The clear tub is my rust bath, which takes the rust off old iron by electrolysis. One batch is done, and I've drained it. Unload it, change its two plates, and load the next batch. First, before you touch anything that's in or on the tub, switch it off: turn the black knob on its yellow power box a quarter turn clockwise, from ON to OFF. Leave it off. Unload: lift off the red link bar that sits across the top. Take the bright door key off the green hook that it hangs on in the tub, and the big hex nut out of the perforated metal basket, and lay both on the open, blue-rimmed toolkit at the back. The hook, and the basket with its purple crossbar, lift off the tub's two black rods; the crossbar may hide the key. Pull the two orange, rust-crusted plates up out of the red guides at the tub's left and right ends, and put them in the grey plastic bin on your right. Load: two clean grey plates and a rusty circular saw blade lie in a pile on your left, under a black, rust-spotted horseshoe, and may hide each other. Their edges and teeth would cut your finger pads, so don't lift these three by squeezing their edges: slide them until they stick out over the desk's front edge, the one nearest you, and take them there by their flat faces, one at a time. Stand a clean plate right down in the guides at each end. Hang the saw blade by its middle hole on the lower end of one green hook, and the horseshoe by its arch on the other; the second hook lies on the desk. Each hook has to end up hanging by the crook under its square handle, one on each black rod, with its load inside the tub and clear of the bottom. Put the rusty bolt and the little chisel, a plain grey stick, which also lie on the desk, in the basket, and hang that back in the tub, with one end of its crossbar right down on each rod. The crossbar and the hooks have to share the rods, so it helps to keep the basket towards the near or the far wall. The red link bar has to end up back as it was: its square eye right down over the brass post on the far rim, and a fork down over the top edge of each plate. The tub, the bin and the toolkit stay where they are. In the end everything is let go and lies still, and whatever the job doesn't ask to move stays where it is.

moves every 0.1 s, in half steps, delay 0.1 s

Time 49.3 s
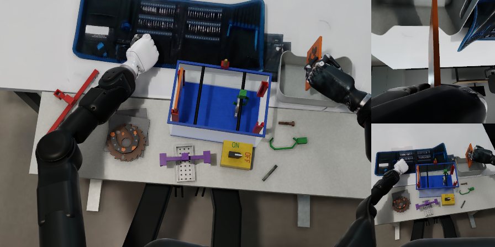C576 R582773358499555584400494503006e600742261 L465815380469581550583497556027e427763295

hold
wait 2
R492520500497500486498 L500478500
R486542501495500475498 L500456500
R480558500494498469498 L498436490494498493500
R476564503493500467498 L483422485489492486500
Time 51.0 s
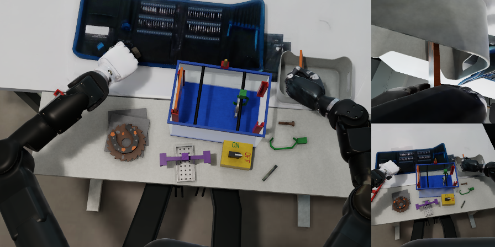C576 R576796359517557581403526502006e595748264 L455796358485597522571495570031e402752287

R502512500 L454462456485488485505
R500508500 L459460459485488485505
L461460467489488486500
L476474481494494491500
R500502500500500498524 L479480486494494493500
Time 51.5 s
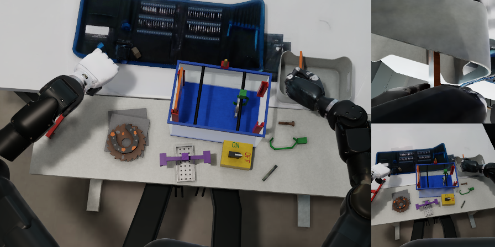C576 R577797359518557580403526503006e594749265 L446788349497600509564496577032e391748280

R500502500500500498524 L482478483490492490500
R500502498500500500514 L485478485490494490500
R500502498500500500505 L482478490494494491500
L486484491494494493500
R504502499 L489488494495496497500
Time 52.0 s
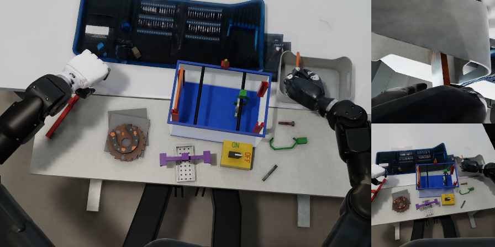C576 R577797359518556581403526503019e594749265 L443784345504600501560497580032e387745278

L491494494494496493500
L490496490491492487500
L484498491489490486500
L486500493489492488500
L491498498495496495500
